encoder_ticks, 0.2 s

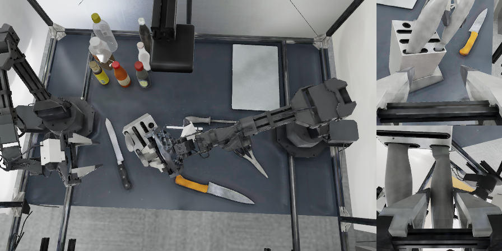R joints 16 15 -2 -16 22 163, -160 111 247, -16 80 -58, -73 -49 -48, 31. L joints -76 -26 40 62 86 -104, -162 247 277, 23 -83 -50, -97 -26 -2, 61. Camera -267 -27 1037, 26 1 -96, 5 -100 0
2234,2223,2026,1861,2293,3902,31,1178,1754,2498,2758,3024,865,61

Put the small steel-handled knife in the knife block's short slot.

2226,2243,2031,1866,2280,3897,0,1178,1754,2498,2758,3024,865,62
